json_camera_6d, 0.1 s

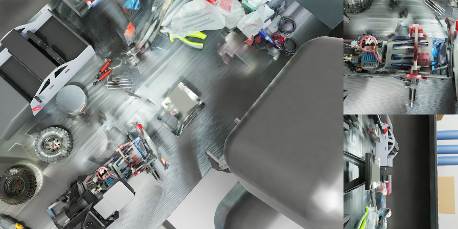R 113 44 804, -75 -65 12, 66 -74 15, 106. L -178 192 776, 0 -20 98, 66 74 15, 90. Camera 898, 0 -19 -98
{"right": {"position": [0.113, 0.044, 0.804], "rotation": [0.004, -0.191, -0.982, 0.661, -0.736, 0.146], "gripper": 0.106}, "left": {"position": [-0.178, 0.192, 0.776], "rotation": [0.751, -0.646, -0.135, 0.660, 0.737, 0.147], "gripper": 0.090}}

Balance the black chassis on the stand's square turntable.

{"right": {"position": [0.113, 0.044, 0.804], "rotation": [0.003, -0.193, -0.981, 0.660, -0.736, 0.147], "gripper": 0.106}, "left": {"position": [-0.184, 0.186, 0.775], "rotation": [0.752, -0.644, -0.143, 0.658, 0.747, 0.094], "gripper": 0.097}}
